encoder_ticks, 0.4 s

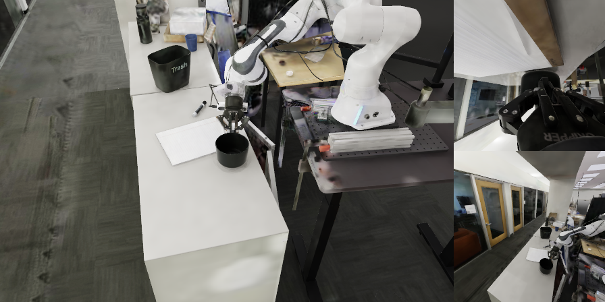R joints -95 85 48 -117 -25 135 -118, 427 -76 51, 13 84 -53, -99 15 0, 13. Camera 560 1007 957, -7 -74 -67, -99 10 0
961,3014,2593,715,1766,3585,709,13

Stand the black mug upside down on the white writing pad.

968,2944,2619,695,1875,3537,793,0
